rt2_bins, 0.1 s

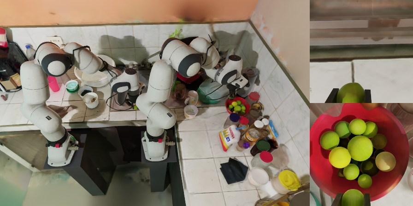R 223 -854 180, -5 -25 -97, -98 18 0, 26. L 247 -172 78, -2 -2 -100, -3 -100 2, 31. Camera -599 -267 1189, 62 -3 -78, -5 -100 0

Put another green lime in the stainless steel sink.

0 128 128 128 128 128 128 254 128 128 128 128 128 129 255
